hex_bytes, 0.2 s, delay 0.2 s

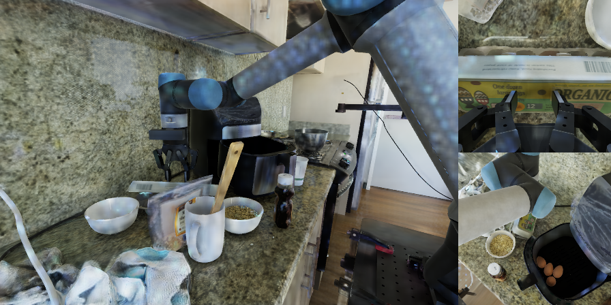R -157 245 651, 1 100 -1, -100 1 8, 46. Camera 357, 0 25 97, 100 -1 0

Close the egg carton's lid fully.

80B803828800800800753
